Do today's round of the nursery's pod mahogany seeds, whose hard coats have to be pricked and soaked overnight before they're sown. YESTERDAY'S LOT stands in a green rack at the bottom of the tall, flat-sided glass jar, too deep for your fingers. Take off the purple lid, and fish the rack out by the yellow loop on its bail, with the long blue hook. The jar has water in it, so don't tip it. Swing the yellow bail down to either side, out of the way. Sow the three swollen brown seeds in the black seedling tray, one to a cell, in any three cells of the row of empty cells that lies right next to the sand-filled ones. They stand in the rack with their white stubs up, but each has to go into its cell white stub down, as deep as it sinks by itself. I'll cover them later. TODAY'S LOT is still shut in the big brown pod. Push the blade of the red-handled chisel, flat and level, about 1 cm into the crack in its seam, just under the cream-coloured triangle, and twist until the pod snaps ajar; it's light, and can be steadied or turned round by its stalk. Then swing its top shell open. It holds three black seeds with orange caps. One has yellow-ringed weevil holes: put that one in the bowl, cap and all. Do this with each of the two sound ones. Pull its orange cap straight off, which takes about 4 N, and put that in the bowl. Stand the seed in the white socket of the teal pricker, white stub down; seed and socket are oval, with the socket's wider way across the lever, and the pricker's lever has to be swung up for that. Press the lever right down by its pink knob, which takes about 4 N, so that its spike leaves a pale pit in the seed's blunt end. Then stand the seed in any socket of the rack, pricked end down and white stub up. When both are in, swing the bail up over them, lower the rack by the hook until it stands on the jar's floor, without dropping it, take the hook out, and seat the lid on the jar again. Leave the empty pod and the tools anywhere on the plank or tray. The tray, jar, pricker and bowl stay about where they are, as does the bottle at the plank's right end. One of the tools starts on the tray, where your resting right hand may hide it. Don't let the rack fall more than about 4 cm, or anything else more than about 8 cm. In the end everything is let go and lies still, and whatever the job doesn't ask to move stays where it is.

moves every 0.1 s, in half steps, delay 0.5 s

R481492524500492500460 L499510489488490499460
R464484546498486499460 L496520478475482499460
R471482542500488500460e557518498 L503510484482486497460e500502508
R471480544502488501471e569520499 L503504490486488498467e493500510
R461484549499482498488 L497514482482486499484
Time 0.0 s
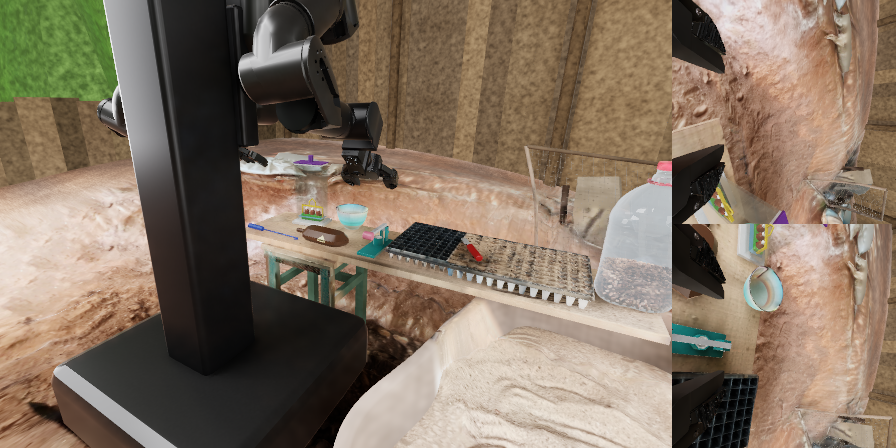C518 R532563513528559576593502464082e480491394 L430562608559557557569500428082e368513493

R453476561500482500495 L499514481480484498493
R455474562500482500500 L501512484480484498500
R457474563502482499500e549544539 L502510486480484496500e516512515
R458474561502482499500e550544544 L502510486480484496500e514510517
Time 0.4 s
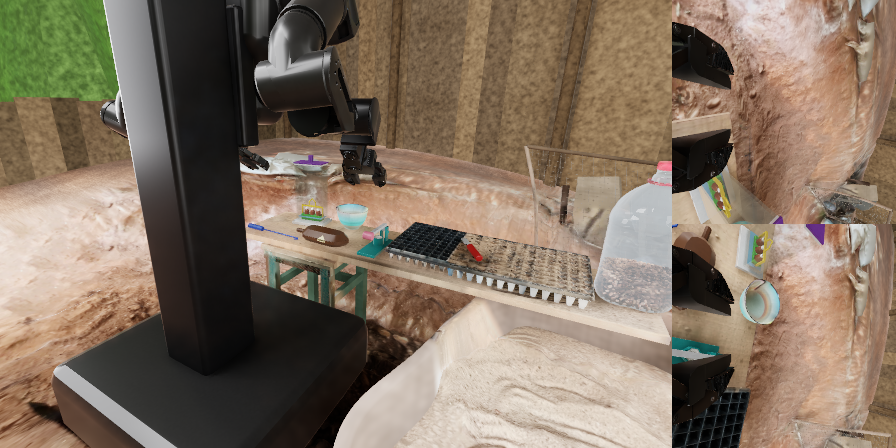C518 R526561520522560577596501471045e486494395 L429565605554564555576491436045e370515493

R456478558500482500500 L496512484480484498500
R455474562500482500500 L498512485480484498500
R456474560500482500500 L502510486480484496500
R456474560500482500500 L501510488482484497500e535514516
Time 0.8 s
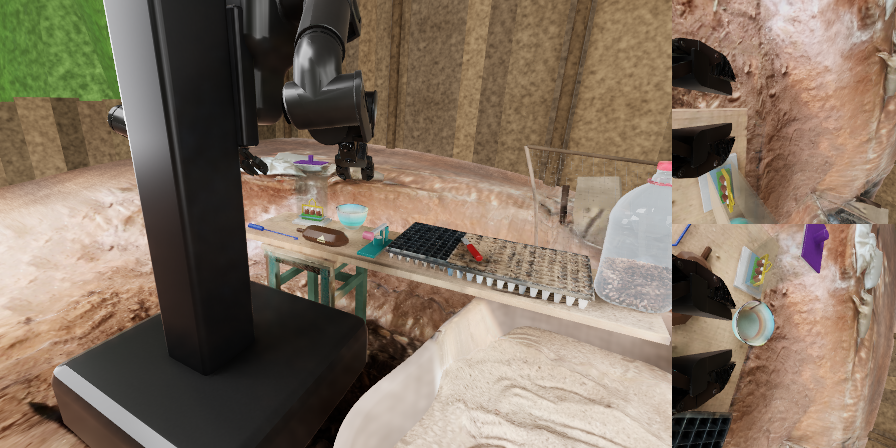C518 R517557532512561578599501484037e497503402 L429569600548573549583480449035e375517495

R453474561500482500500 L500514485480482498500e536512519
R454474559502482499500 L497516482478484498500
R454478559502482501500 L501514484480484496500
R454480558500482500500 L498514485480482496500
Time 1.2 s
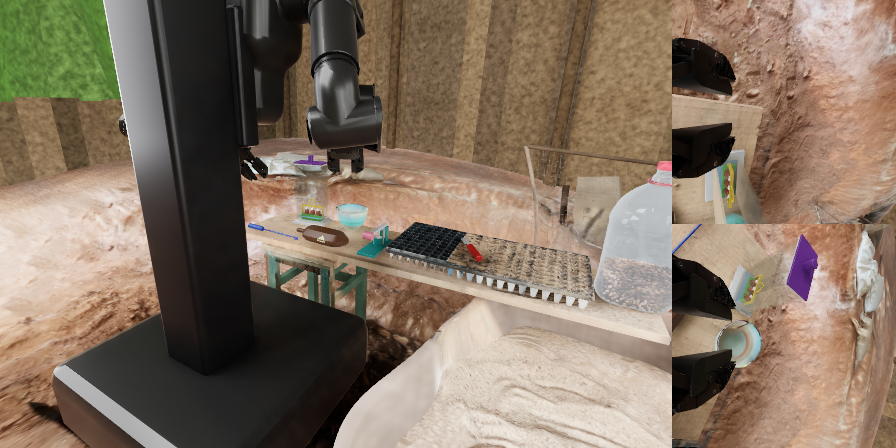C518 R508553543502562578600500497037e504512413 L428573596543580542588473462035e381520498

R456478558500482500500 L497516482478482498500
R456478558498482499500e532514592 L496516484478484498500
R456478560498482499500e531510596 L499516483478484496500e504502514
R464476560501482496500 L499516483480484496500
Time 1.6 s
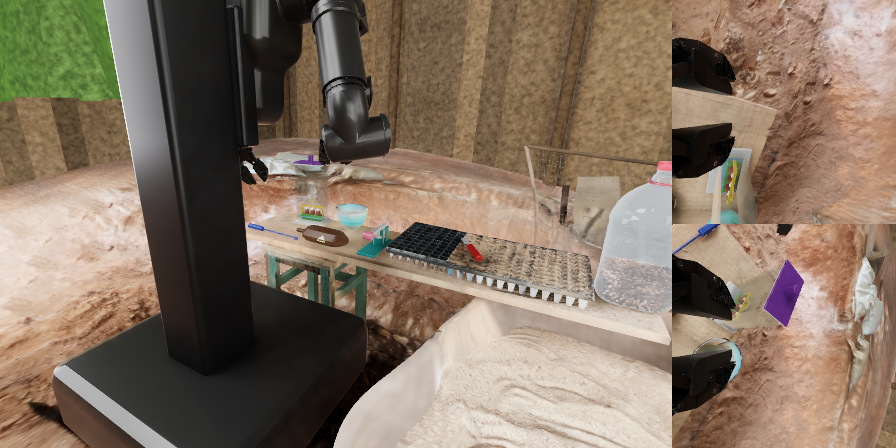C518 R500549553494563578600500508037e509518426 L428576593539584536591468475035e386522501

R458480559501482498500 L498520479476482497500
R454482558498482499500 L503520474472478496500
R470486539500488500500 L507514483481484494500e469494499
R489492516 L503516482480484496500e449490498
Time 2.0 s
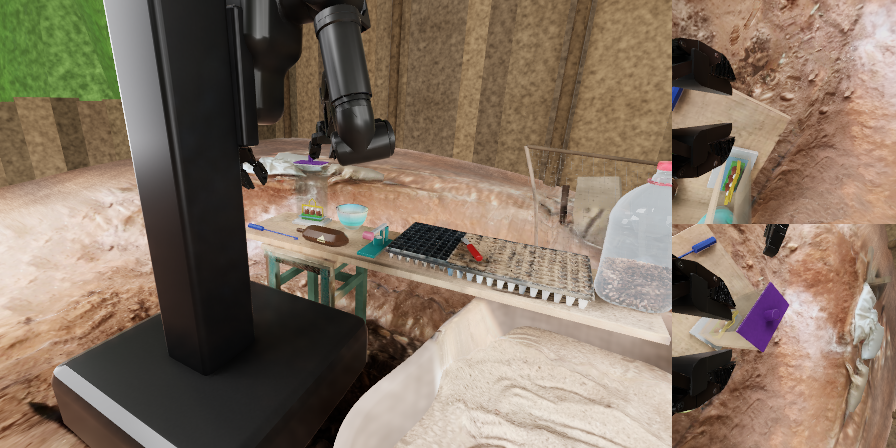C518 R490545565483564575598500522037e514522446 L427579588536589526593464494035e388523505

L492526469471482500500
Re517496505 L498530462468478497500
Re519494506 L499526468468476497500e475494501
R509500505 L501524469468476497500e468492503
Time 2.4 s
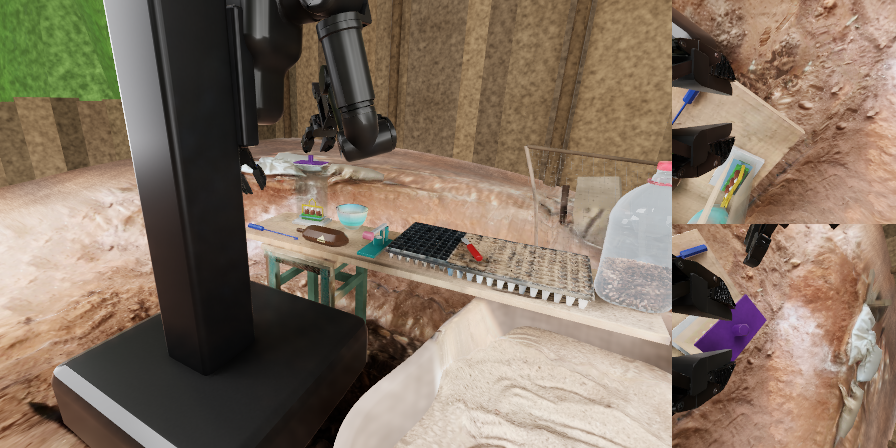C518 R483541575475564573595500532037e517522460 L428582585536592517592462513035e390523507

L494528463466478501500
L498528464467478499500
L501526469468476497500e480494505
Re521494506 L502524471468474497500e471492506
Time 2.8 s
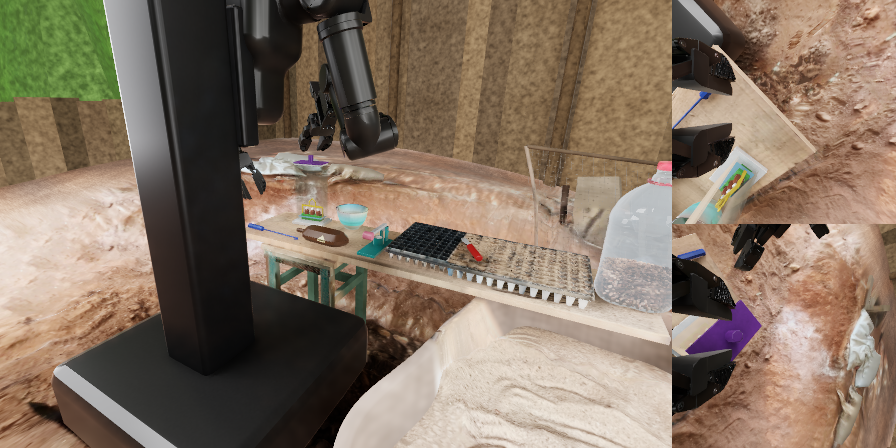C518 R482542575475564573594500533037e518521462 L427587579536593503587466535035e385522506

Re524492505 L493526465467478499500
R508502502 L498518477480488498500
L500514485484488499500e476492505
R497500497 L503512484482484499500e469490508
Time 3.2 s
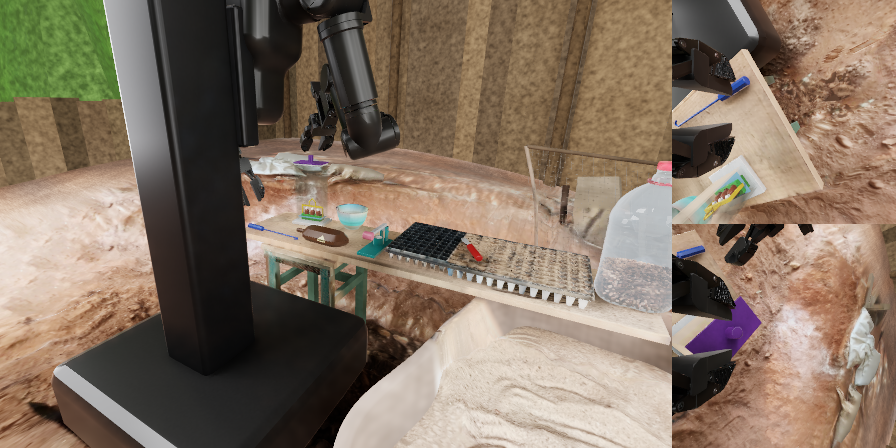C518 R482541576475564573594500533037e520521462 L426592573538592487579475556035e382521507

L493518475481486501500
Re526490505 L497512482488492499500
Re527490508 L499508489490494499500e474490509
R507500504 L499508489488492499500e467488513
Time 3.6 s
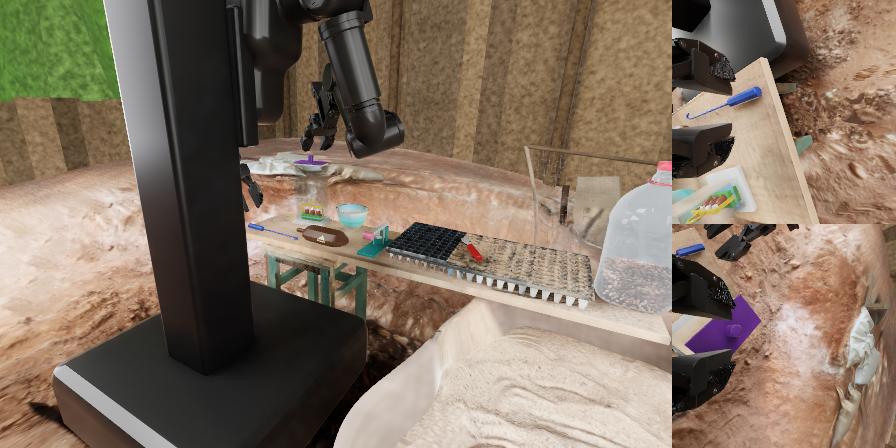C518 R483542576475564573594499533037e522520462 L425596569541589477572484568035e379521508

L494512484487492501500
R496500499 L497514482487490501500
Re526490505 L500512485485490500500e478490512
Re529488506 L500506492490494499500e466484517
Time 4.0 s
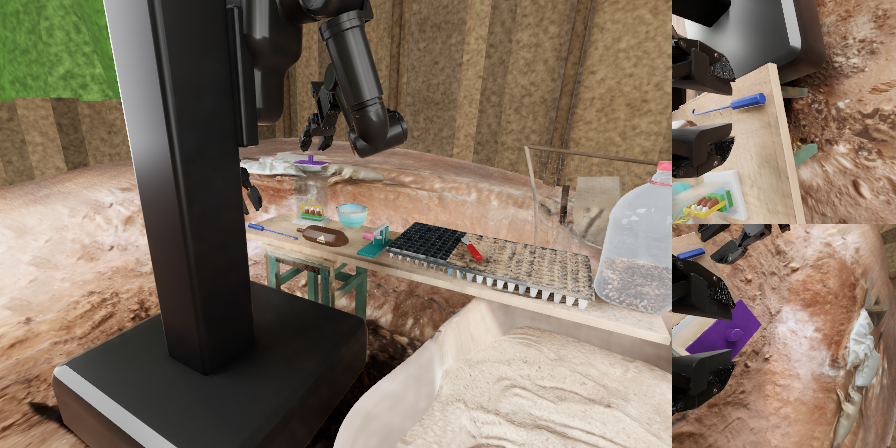C518 R482542576475564573594499533037e524520462 L426598566544585471565492575035e375519509

R506500502 L493504494
L497502495
hold
hold
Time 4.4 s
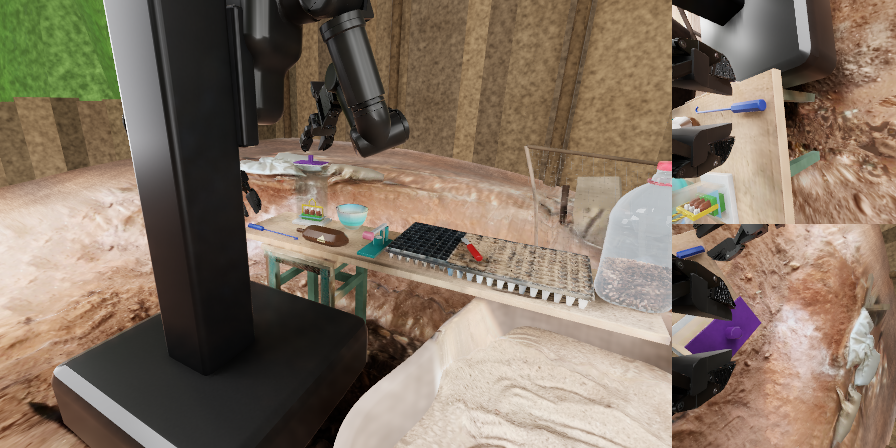C518 R482542575474564573594500533037e525519463 L425600564546583467561498580035e372518510

hold
hold
hold
hold
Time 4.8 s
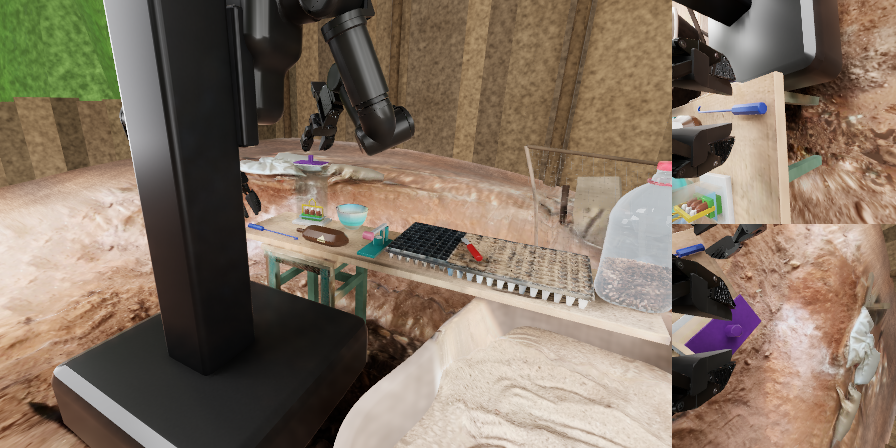C518 R482542576475564573594499533037e528518463 L425600563546582466560500580035e368516513

hold
R493514510500498500500 L504518495500498500500
R489524518 L509530492500496500500
R490526514498496499500 L509528490e487492511
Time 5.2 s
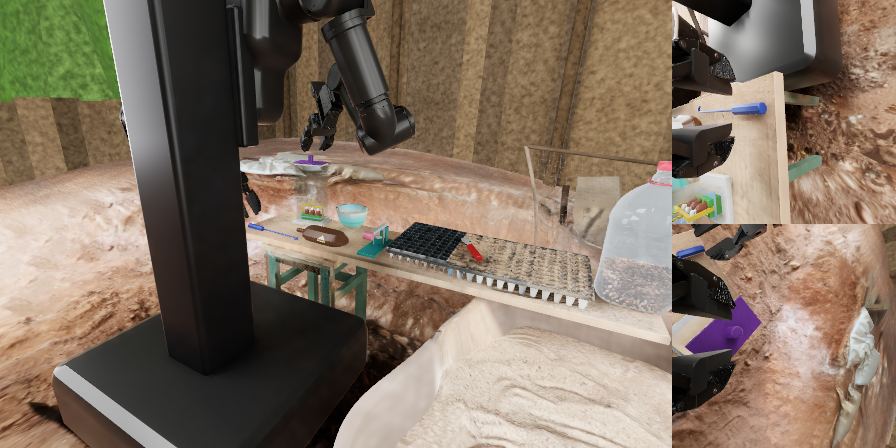C518 R482542575475564573594500533037e528518463 L425600563546582466560500580035e368516513

R493522510e516492511 L510520495e480490517
R497518512 L502520494
R497518510 L504520493
R496510505 L504510499
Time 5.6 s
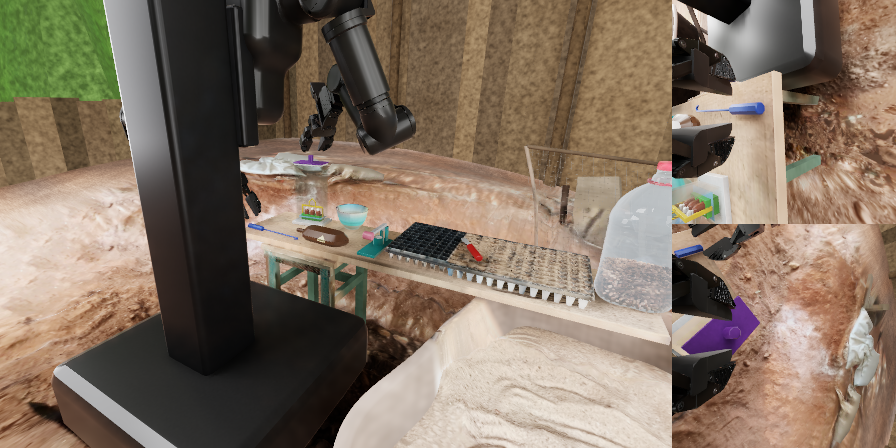C518 R481544577474564573594500534037e529517464 L425603562547582466558500581035e368516513

R497508503 L504508499e488494511
R496508507 L507510498e488492513
R496512507e508494507 L503514497
R496512507e510494507 L505514497
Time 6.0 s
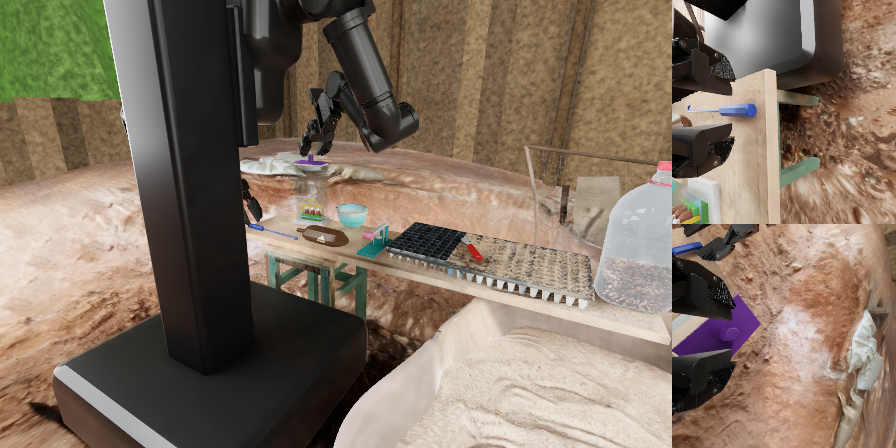C518 R480547579473564572594500535037e531516465 L426607561547581466558500582035e366515515

R501510504 L504508499
R499504502 L504504499
hold
hold
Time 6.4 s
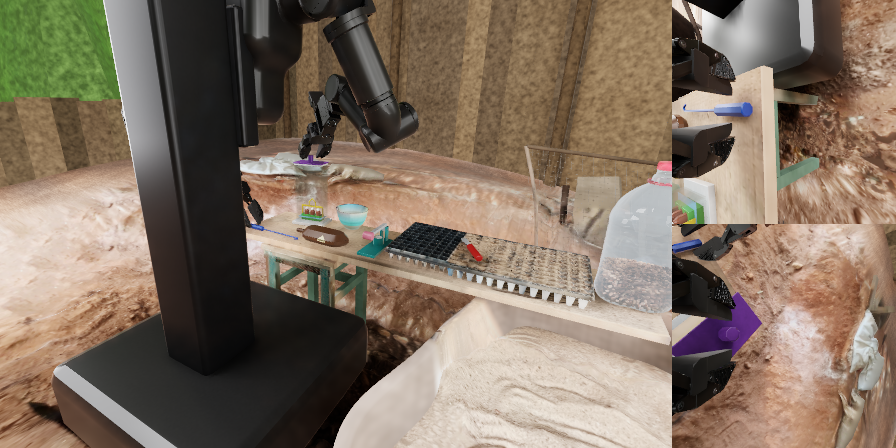C518 R479549581473564572594500535037e531516466 L427610560547582466558500582035e365515517

hold
hold
hold
R500500500500500500464 L500500500500498500465
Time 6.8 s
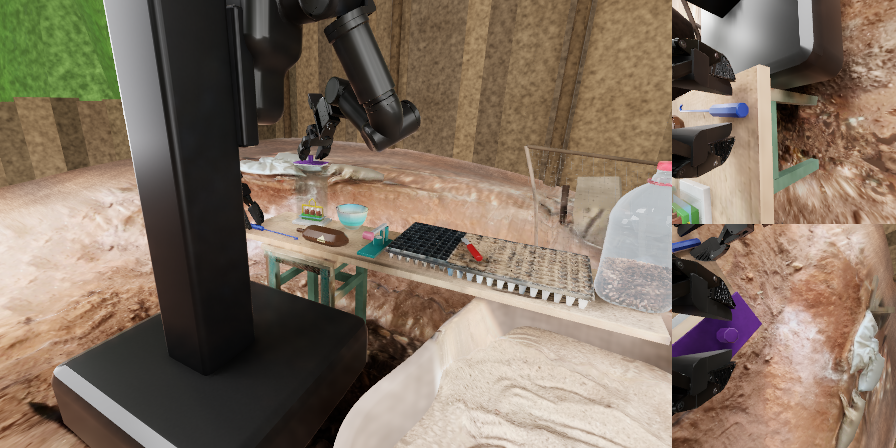C518 R479551581473564572594500535037e532516466 L428611560547582466558500582035e366515518

R500500500500500500464 L499500502500498500465
R500500500500500500473 L499500502500500500474
R500500500500500500483 L500500500500500500484
R503474497500500500483 L502470501504504499484
R506448495500500500483 L505442504507508496484e463480489
R523452478 L510438507515516492490e460476501
R539470459 L515450506519522491490
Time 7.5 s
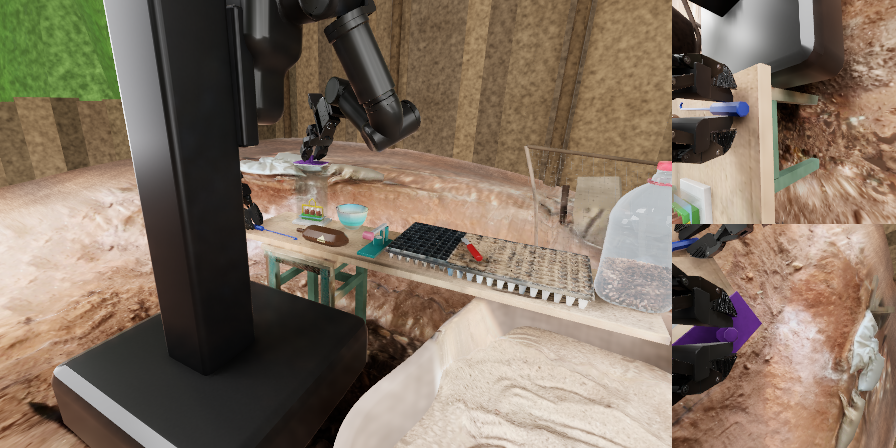C518 R479551581473564572594500535018e532516467 L428611560547581466558500582017e365515517

R537494457500502500490 L515466500515518492490
R533496458 L512472503513516491490
R538498448500502500490e541478439 L511470505515518492490
R548502443e546472428 L514464508517518492490
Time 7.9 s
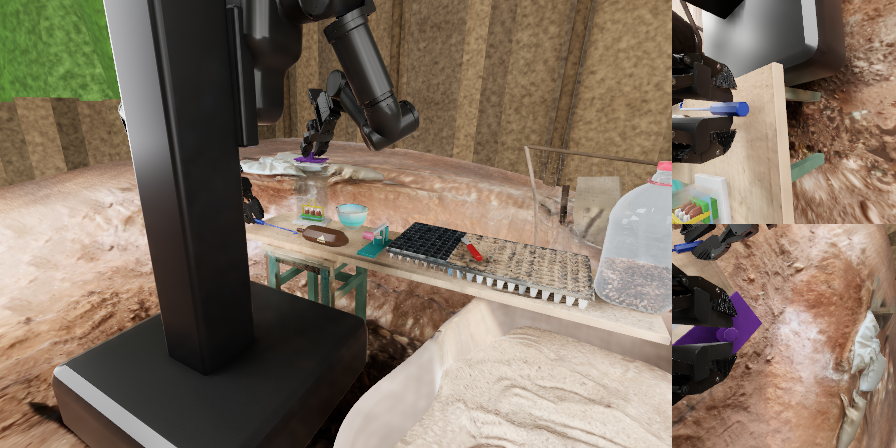C518 R480544579473564572594500535018e533515466 L429602562548582469562494578017e362513516

R529498465 L509476505510512495490e484486512
R531504465501502502490 L509478505510512493490e483486514
R538508455 L512472503513516491490
R553518445498504499490 L515464504517520490490
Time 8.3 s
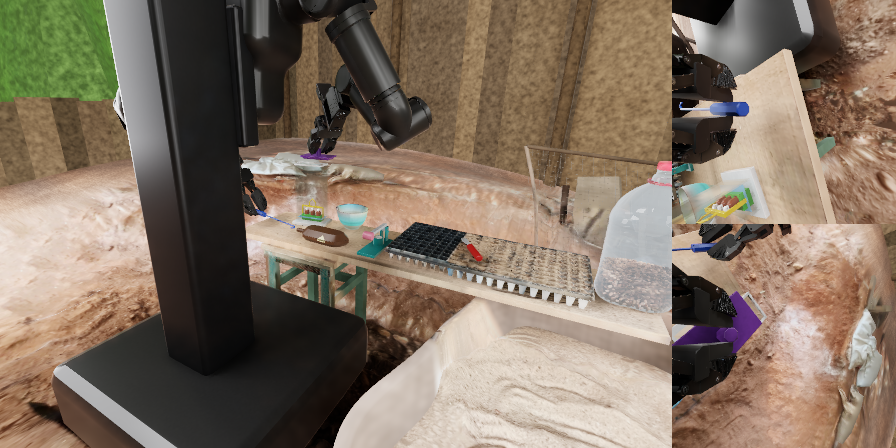C518 R489544569474565572594500534018e538513456 L433596562549582471571481568017e358510517

R529506465 L509478505512512495490
R530512467 L509478505510512495490
R538518461 L512470503512516493490
R554532451499502498490 L515464506517520490490
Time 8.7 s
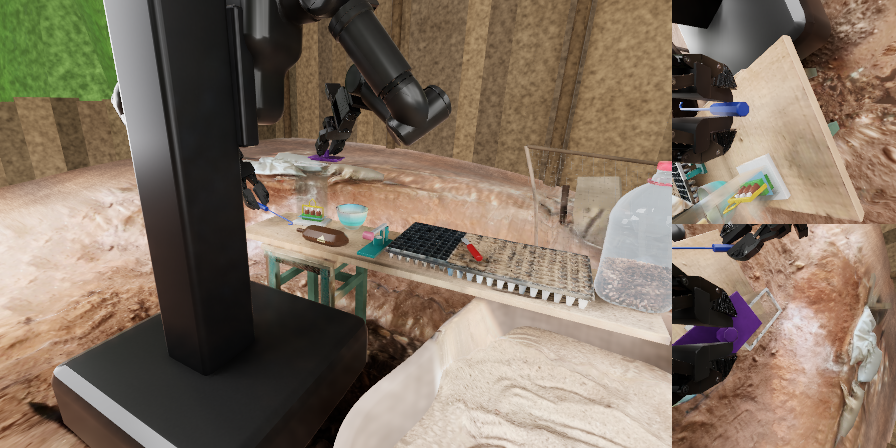C518 R495544563474564573594500533018e544509446 L435591563551582473575473560017e356508519

R530520467 L510476507512512493490
R530524467499502502490 L510476507510512495490
R540526464 L514468508515516492490
R556540452498504499490 L518462511517518490490
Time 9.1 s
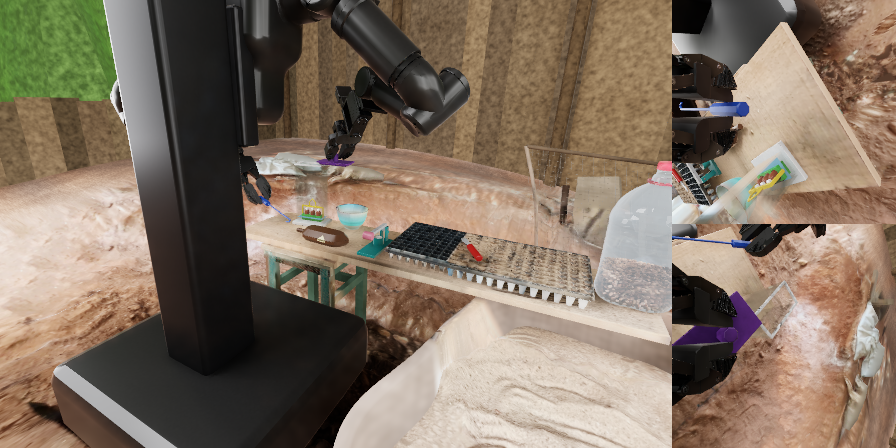C518 R505547554475564573595500532018e550501433 L437585564552582475580463547017e354506521

R534526468e501474469 L510476507510512495490
R532526468e500476473 L510476507510512495490
R539528465 L513470506515516492490
R553538455498504499490 L517462507517520490490
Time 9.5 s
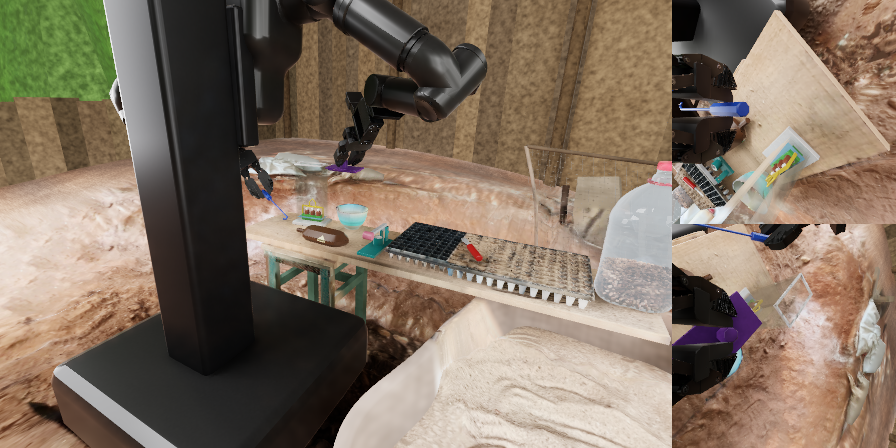C518 R511551548476563574595500531018e553493425 L440580564554581477582456537017e353505523

R534526468 L510474507512512493490
R532526468 L512476510512512493490
R542528464 L513470506515516492490
R555538453 L516462509517518490490
